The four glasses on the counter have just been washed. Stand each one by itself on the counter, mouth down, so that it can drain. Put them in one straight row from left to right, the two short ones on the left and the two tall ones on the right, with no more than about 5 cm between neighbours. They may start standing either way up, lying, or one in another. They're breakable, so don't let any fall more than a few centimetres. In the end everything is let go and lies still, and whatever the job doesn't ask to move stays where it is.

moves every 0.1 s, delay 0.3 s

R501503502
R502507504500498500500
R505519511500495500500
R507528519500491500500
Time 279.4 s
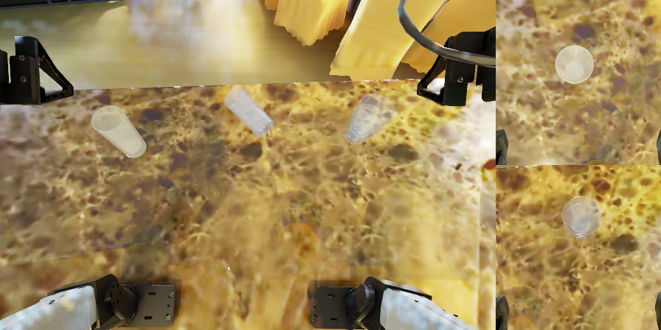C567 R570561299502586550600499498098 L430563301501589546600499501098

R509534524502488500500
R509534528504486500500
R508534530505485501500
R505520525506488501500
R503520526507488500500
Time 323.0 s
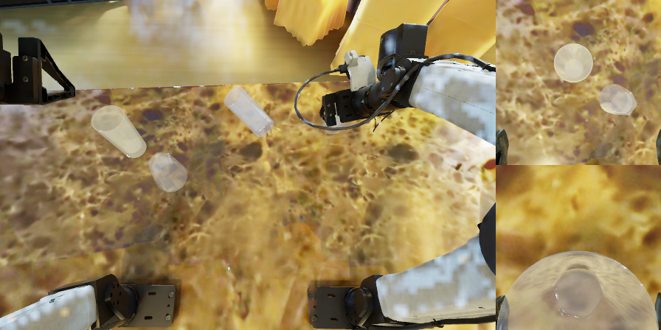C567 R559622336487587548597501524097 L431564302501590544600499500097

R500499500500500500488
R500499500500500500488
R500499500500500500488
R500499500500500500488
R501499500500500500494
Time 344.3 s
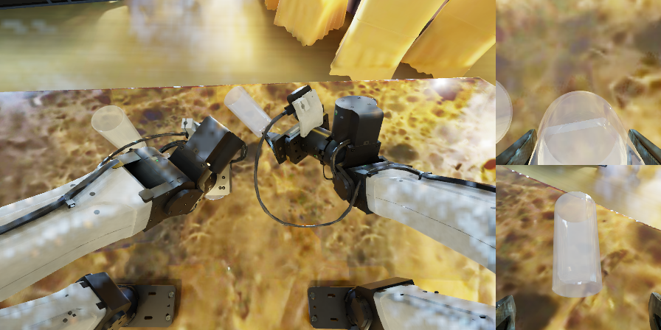C567 R519615322444546569578501563089 L481623297502588547600498499059

R500502498 L500500500500500500500
R500502498 L500500500
R500503498
R500502498
L499501498
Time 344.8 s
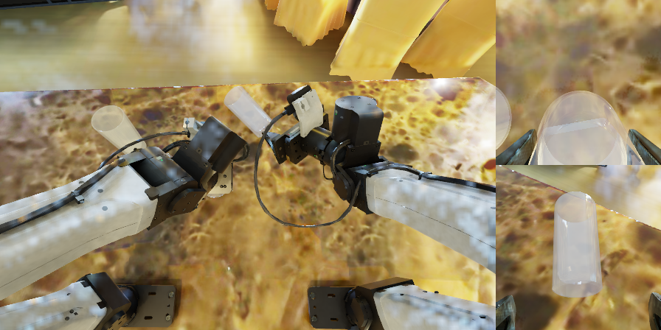C567 R519615322444546569578501563089 L482623298501587549600499500059

L498501498
L498501498
L498501498499500501517
L498501498499500501517
L498501498499500501511
L497501497
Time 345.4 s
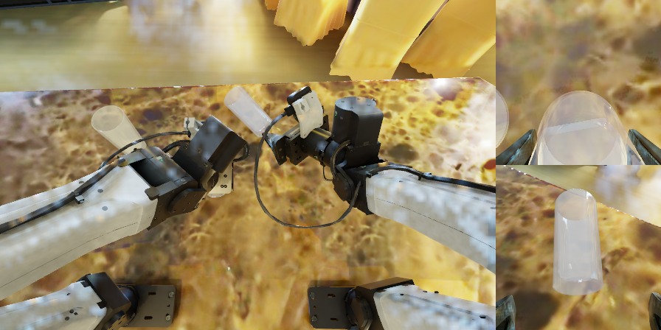C567 R519616322444546569578501563089 L482623298502587549600498499061

L496502496
L496502496
R498501502 L496499495
R497502504 L496495494
R493508510500499500500 L496482491
R491513516 L495470487498500503500
R488513523 L494460484498499503500
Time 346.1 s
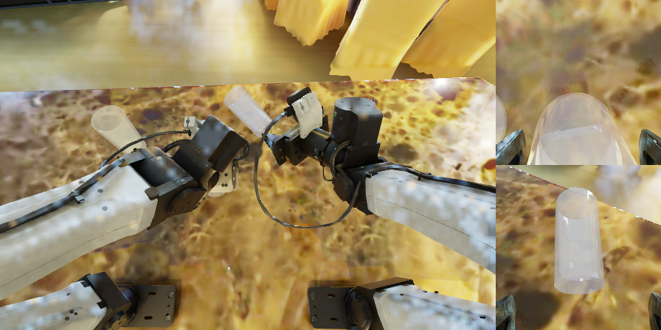C567 R519616321444547568578502563089 L483623299503587550600497499075

R486507528505500500500 L490457482497499504500
R486501531507500501500 L485463480496498505500
R486500531508501501500 L482470480495498507500
R488501529507502501500 L481477481494498508500
R489501527507502501500 L481482483494497508500
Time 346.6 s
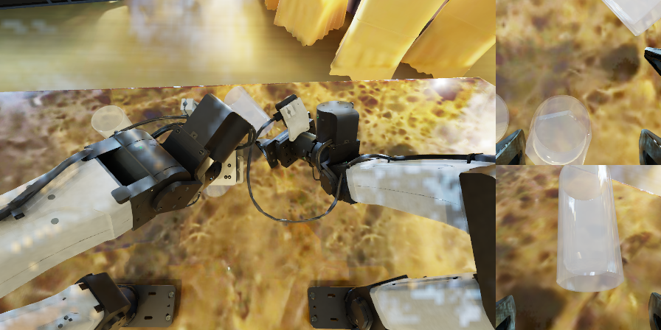C567 R515625323443552563576505565089 L486610299507585552600493497075

R492499524507502501500 L482486485495497507500
R493498522507502501500 L483491486496498507500
R494497520506502501500 L484495488497498506500
R494496519506502500500 L485496490497498506500
R495496518505502500500 L486496492498498505500
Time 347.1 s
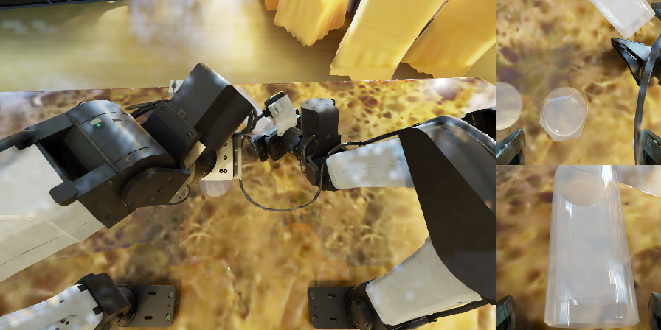C567 R510630329442551564576504565089 L485598296506586551600494498075

R495497517505502500500 L487495493498498505500
R497497515505501501500 L488497493499498505500
R497497514504501501500 L488499493499498505500
R497497514504501501500 L488500493499498504500
R497495514505501501500 L488500494498498504500
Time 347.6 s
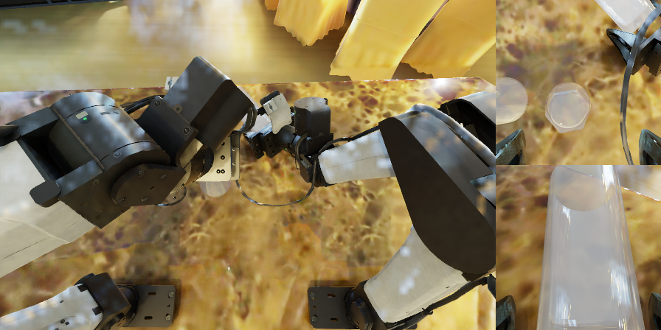C567 R508633333442550565576503565089 L484595294505587549600495498075

R498494512505501501500 L488500494498498504500
R498494511504501501500 L488500494498498504500
R499493510504501500500 L489500494499498504500
R499494510504501500500 L489500494499498504500
R499494510504501500500 L489500494499498504500
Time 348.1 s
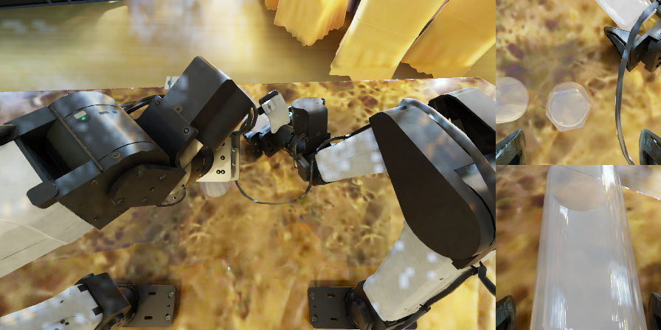C567 R508634334442549565576503565089 L484595294505587549600496498075

R499494510504501500500 L488500494499498504500
R499494510504501500500 L488500494499498504500
R499494510504501500500 L490500495499499504500
R499495508503501500500 L491501496499499504500
R500497505 L492501496499499503500
R500499502 L492501496499499503500
L492501496499499503500
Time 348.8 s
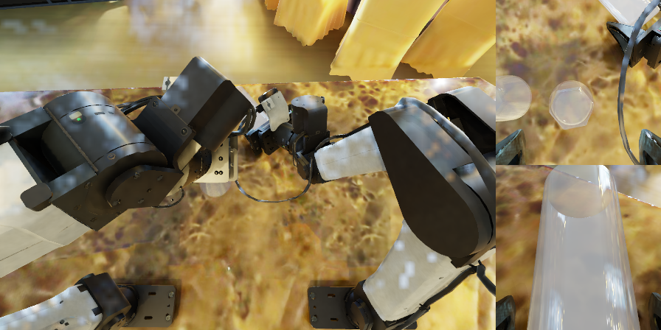C567 R507632335443548566576502565089 L483595294504587549600497499075

L492501496499499503500
L492501496499499503500
L492501496499499503500
L493501496499499503500
L495501497
L497501498
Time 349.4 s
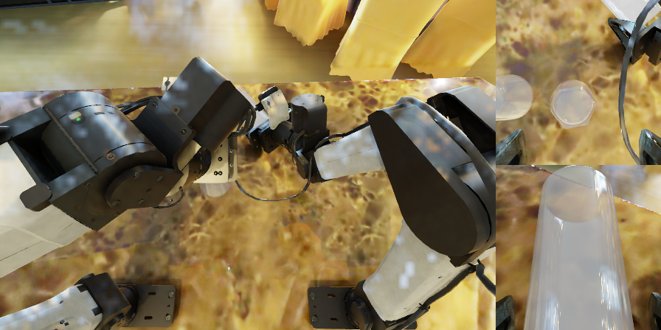C567 R507632336443547567577501564089 L483595293503587549600497499075

L498501499
hold
hold
hold
R500500500500500500494
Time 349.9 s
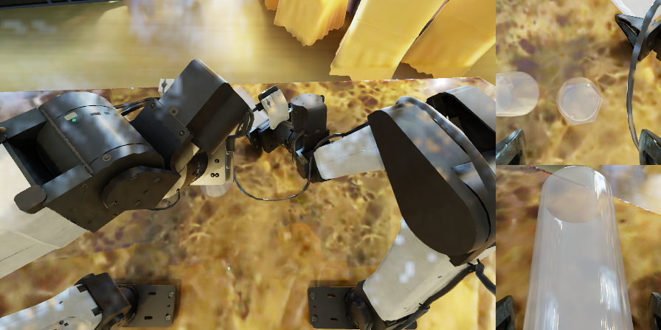C567 R507632336443547567577501564089 L481595293501587549600499499075

R500500500500500500494
R500500500500500500488
R500500500500500500488
R500500500500500500488
R500500500500500500488
R500500500500500500488
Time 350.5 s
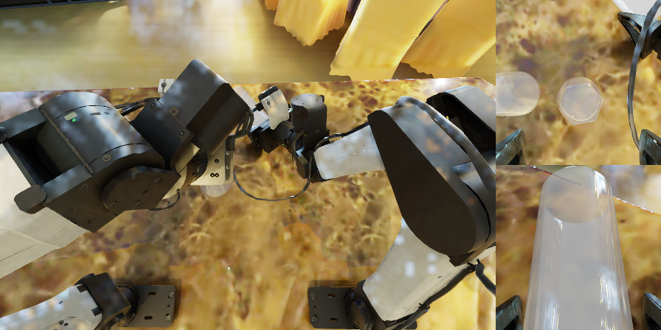C567 R507632336443547567577501564077 L481595293501587549600500500075

R500500500500500500488
R500500500500500500488
R501500500500500500488
R501500500500500500494
R501500500500500500494
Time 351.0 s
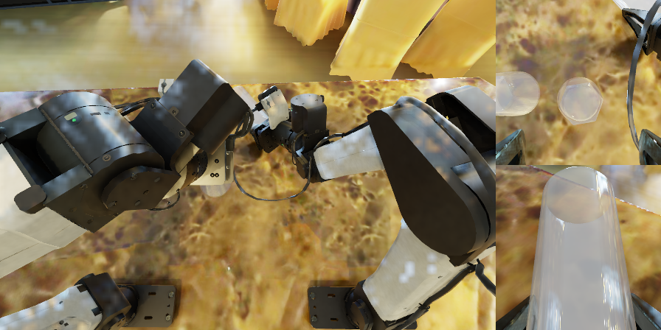C567 R507632336443547567577501564059 L481595293501587549600500500075

R501497500500500500494 L496500501
R500493501500500500504 L492499502499501500500
R500481501 L479498506498504500500
R500469501 L467497509496506501500
R500469501 L473499505496507501500
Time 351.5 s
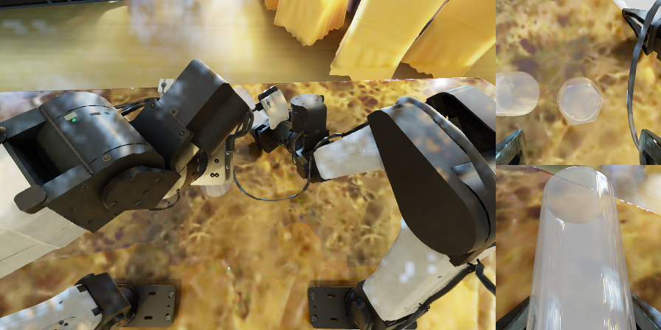C567 R507632336443547567577501564059 L481595293501587549600499500075

R500461502501501502500 L474502502495511501508
R498454504502501503500 L473503501494513501508
R498446504503501504500 L465503504494513501500
R497449506505501505500 L476503501495512501500
R497454504502502506500 L479502501496514500500
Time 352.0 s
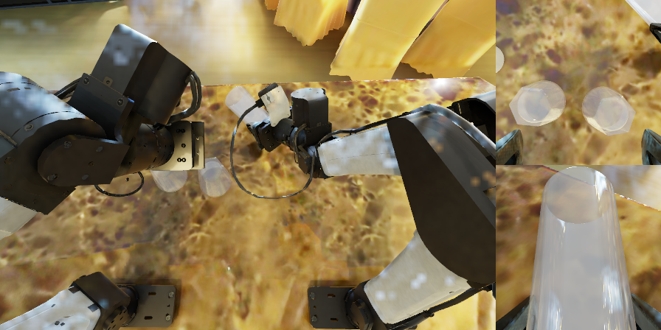C567 R508630335444552565577503564059 L470592297500587549600500501078

R497461501498502507500 L476501503497514499500
R497463498495503507500 L468498506498514498500
R496463500498502507500 L478497505499513498500
R496463499497503508500 L481495506501515498508
R495465498495504509500 L479492510502516498509
